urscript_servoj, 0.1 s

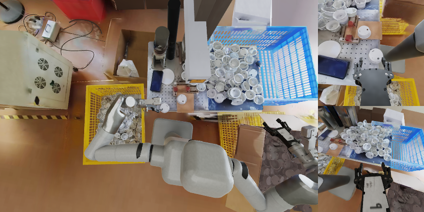R joints -64 48 105 -123 48 60 69, 263 -425 255, 76 31 -57, 40 -91 4, 70. L joints 40 71 -36 -128 -37 26 -64, 282 196 63, 19 -72 -66, -97 -23 -2, 70. Camera 155 177 947, 13 3 -99, 18 -98 0
servoj([-1.1110, 0.8329, 1.8312, -2.1391, 0.8435, 1.0475, 1.2042]) # right
rq_move(0) # right
servoj([0.7062, 1.2336, -0.6229, -2.2261, -0.6538, 0.4536, -1.1111]) # left
rq_move(0) # left

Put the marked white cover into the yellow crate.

servoj([0.6721, 1.2865, -0.5398, -2.2339, -0.6291, 0.4420, -1.1149]) # left
